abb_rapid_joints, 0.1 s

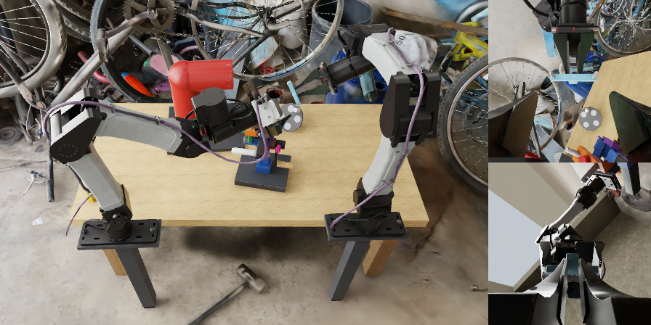R joints 5 87 82 -79 -61 45, 231 -148 747, -3 88 -48, -61 -40 -68, 13. L joints -73 82 47 43 -9 45, 180 -93 764, 43 -89 15, -61 -40 -68, 86. Camera -578 26 1402, 66 -3 -75, -4 -100 0
T_ROB_R: MoveAbsJ [5.2,87.4,82.2,-78.9,-60.9,45.4], vmax, fine, tool0;
T_ROB_R: g_MoveTo 13.5;
T_ROB_L: MoveAbsJ [-73.5,81.8,47.1,43.1,-8.7,44.6], vmax, fine, tool0;
T_ROB_L: g_MoveTo 85.9;

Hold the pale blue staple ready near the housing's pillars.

T_ROB_R: MoveAbsJ [5.3,87.7,82.2,-78.8,-60.6,45.5], vmax, fine, tool0;
T_ROB_R: g_MoveTo 0.0;
T_ROB_L: MoveAbsJ [-73.2,83.6,48.6,43.6,-8.8,45.0], vmax, fine, tool0;
T_ROB_L: g_MoveTo 86.6;
